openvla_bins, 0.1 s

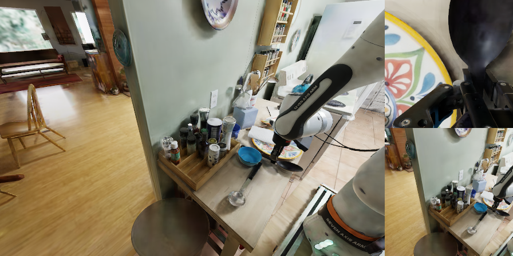R 415 162 730, 4 85 52, -69 40 -60, 21. Camera 568, 0 -82 -57

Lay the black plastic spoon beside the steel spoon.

128 117 120 128 130 128 0
